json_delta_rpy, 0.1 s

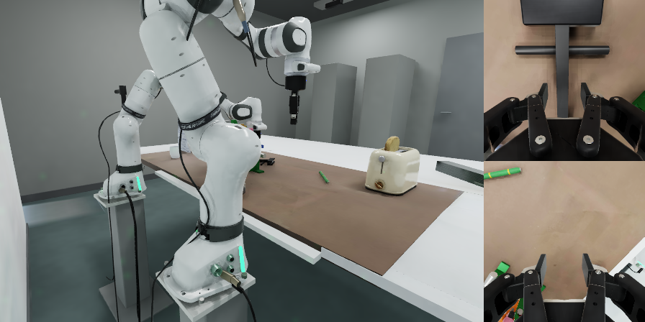R 403 -311 273, 1 0 -100, -82 -57 -1, 48. L 622 140 31, 2 -4 -100, -83 -55 1, 47. Camera -346 -914 327, 62 75 -22, 77 -64 0

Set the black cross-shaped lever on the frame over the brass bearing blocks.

{"left": {"position": {"x": -0.1, "y": 0.0, "z": -1.8}}}
